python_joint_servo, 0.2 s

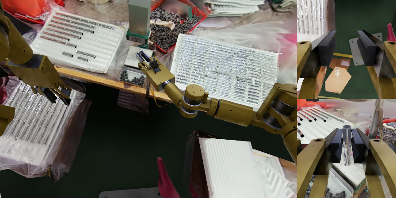R joints -28 68 12 -76 -3 45 76, 723 -82 119, 86 40 -31, 42 -91 0, 13. L joints -12 92 -39 -56 -77 129 -60, 443 200 280, 0 -1 -100, -22 -98 1, 33. Camera 151 -36 915, 40 -7 -91, -8 -100 5
right.servo_j([-0.482, 1.187, 0.212, -1.330, -0.061, 0.781, 1.334])
right.gripper.move(0.013)
left.servo_j([-0.204, 1.605, -0.685, -0.973, -1.342, 2.257, -1.052])
left.gripper.move(0.033)

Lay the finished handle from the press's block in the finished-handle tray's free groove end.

right.gripper.move(0.002)
left.servo_j([-0.208, 1.610, -0.687, -0.972, -1.345, 2.259, -1.056])
left.gripper.move(0.032)
